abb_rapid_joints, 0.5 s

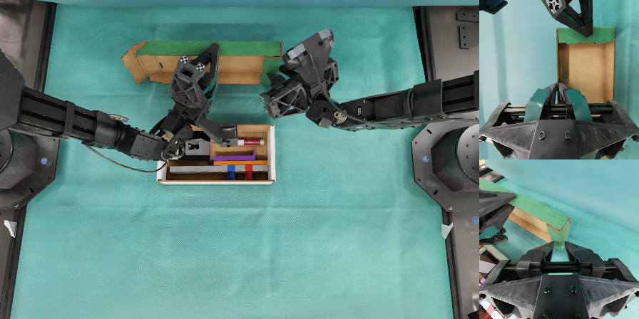R joints -6 11 42 -96 37 133, 177 -79 66, 66 46 -59, 56 -83 -2, 25. L joints 1 26 35 114 77 -65, 184 44 124, 88 -47 -1, -2 -1 -100, 2. Camera -130 9 684, 20 -2 -98, 1 -100 2
T_ROB_R: MoveAbsJ [-6.5,11.0,42.1,-96.5,37.2,133.3], vmax, fine, tool0;
T_ROB_R: g_MoveTo 24.8;
T_ROB_L: MoveAbsJ [0.6,26.1,35.5,114.2,76.7,-65.4], vmax, fine, tool0;
T_ROB_L: g_MoveTo 2.4;

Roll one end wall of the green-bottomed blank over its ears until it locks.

T_ROB_R: MoveAbsJ [-3.5,19.2,27.1,-71.5,54.1,125.9], vmax, fine, tool0;
T_ROB_R: g_MoveTo 25.2;
T_ROB_L: MoveAbsJ [0.7,26.3,35.9,113.8,76.4,-65.2], vmax, fine, tool0;
T_ROB_L: g_MoveTo 0.0;
